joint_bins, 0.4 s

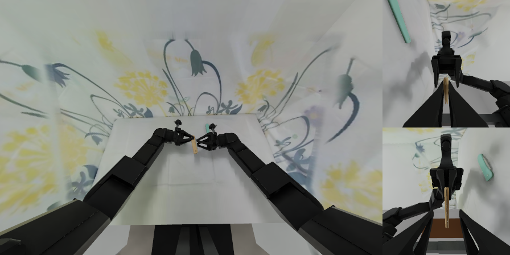R joints -9 17 32 -67 -110 21 72, 428 -19 119, -9 100 -1, -1 -1 -100, 51. L joints 13 -13 -28 61 109 -23 -77, 454 15 117, -10 -100 0, 1 0 100, 8. Torso joints 20. Base. Camera 223 23 641, 49 -1 -87, 0 -100 1

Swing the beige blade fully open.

126 130 135 128 126 130 124 133 128 128 128 128 128 128 128 0 128 128 128 128
